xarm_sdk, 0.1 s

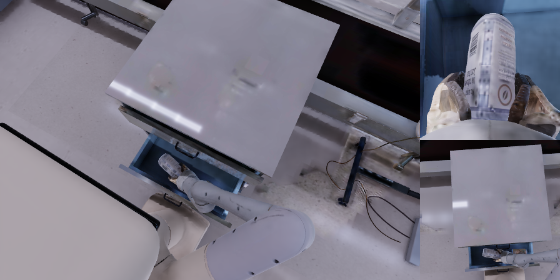R 260 85 -426, 16 70 -70, 99 -14 8, 62. Camera 192 -141 657, 25 14 -96, 50 -87 0
arm.set_servo_cartesian([260.4, 84.5, -425.7, 173.2, -45.4, 86.6])
arm.set_gripper_position(326)

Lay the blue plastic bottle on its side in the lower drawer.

arm.set_servo_cartesian([260.8, 85.3, -435.3, 173.5, -45.5, 86.3])
arm.set_gripper_position(115)
